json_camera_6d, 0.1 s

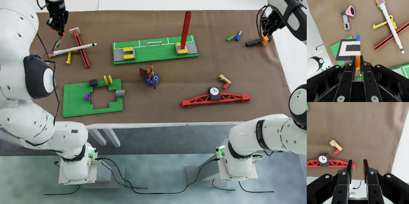R 519 -314 990, 1 42 91, 100 -9 3, 22. L -428 -324 1015, -15 62 77, 31 -71 63, 11. Camera 1089, -1 -42 -91
{"right": {"position": [0.519, -0.314, 0.990], "rotation": [-0.092, -0.903, 0.420, 0.996, -0.087, 0.031], "gripper": 0.022}, "left": {"position": [-0.428, -0.324, 1.015], "rotation": [-0.939, -0.332, 0.092, 0.312, -0.707, 0.634], "gripper": 0.011}}

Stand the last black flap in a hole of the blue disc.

{"right": {"position": [0.519, -0.314, 0.990], "rotation": [-0.092, -0.903, 0.420, 0.996, -0.088, 0.030], "gripper": 0.023}, "left": {"position": [-0.369, -0.332, 0.993], "rotation": [-0.740, -0.613, 0.277, 0.663, -0.592, 0.458], "gripper": 0.000}}
